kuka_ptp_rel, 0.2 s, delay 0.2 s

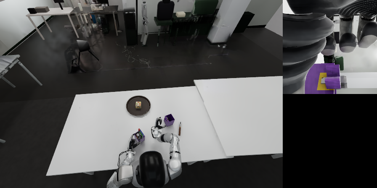R joints -69 -26 130 20 -73 59 68, 392 -173 80, 27 -93 -23, -96 -28 1, 80, tips -15 -56 134, -16 -154 126, 4 -79 86, 19 -84 84, 33 -87 74. L joints 18 32 -36 -26 -6 16 35, 260 74 61, 50 -83 -26, 85 52 0, 69, tips -18 58 138, -20 142 132, -1 79 85, 14 83 83, 28 83 77. Camera -73 42 1062, 64 -2 -77, -6 -100 -2

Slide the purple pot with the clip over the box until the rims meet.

R: PTP_REL {A1 4.93, A2 3.69, A3 0.23, A4 9.37, A5 0.63, A6 -1.65, A7 -2.79}
R: GRIP(78.8)
L: GRIP(26.6)
